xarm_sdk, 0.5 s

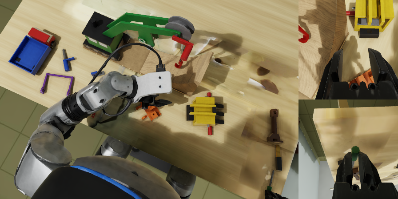R 142 -350 40, 36 16 -92, -6 99 15, 10. L 263 12 87, 36 -69 -63, -88 -47 1, 38. Camera 107 -5 712, 19 9 -98, 43 -90 0
right.set_servo_cartesian([142.1, -349.7, 40.2, 170.7, 21.2, -180.0])
right.set_gripper_position(105)
left.set_servo_cartesian([262.6, 12.2, 87.5, 178.8, -51.2, -60.9])
left.set_gripper_position(385)

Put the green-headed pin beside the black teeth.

right.set_servo_cartesian([154.5, -329.5, 41.5, 170.5, 21.3, -195.2])
right.set_gripper_position(0)
left.set_servo_cartesian([272.0, 86.7, 83.7, 179.3, -50.0, -57.4])
left.set_gripper_position(387)
